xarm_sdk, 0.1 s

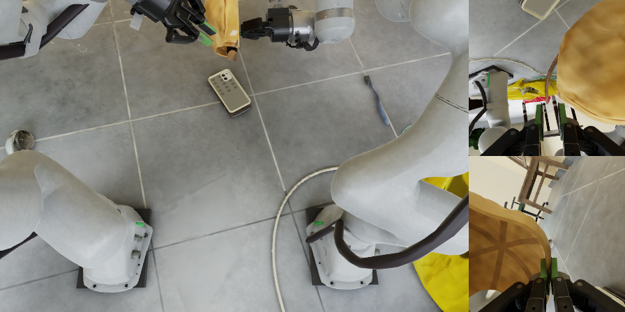R 549 -6 171, -5 100 -4, 42 -1 -91, 6. L 403 55 319, -12 -73 -67, 94 -31 16, 22. Camera -118 23 920, 35 -4 -94, -1 -100 4
right.set_servo_cartesian([549.3, -6.0, 170.9, -92.2, -25.0, 3.5])
right.set_gripper_position(61)
left.set_servo_cartesian([403.0, 55.0, 318.5, 166.4, 46.2, 61.9])
left.set_gripper_position(213)

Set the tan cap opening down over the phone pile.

right.set_servo_cartesian([564.3, -0.7, 166.7, -89.8, -25.1, -0.1])
right.set_gripper_position(2)
left.set_servo_cartesian([405.1, 56.0, 316.7, 166.6, 46.0, 62.0])
left.set_gripper_position(217)
